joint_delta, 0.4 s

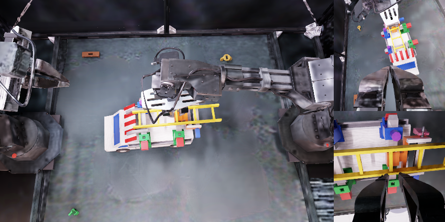R joints -4 25 -30 -3 101 83, 27 -10 196, 3 -13 -99, 5 -99 13, 12. L joints 20 -48 24 -12 70 33, 47 233 362, 5 -71 -70, -96 15 -22, 0. Camera -188 29 822, 34 -2 -94, -3 -100 1

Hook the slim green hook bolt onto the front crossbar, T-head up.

R500508485498508500499
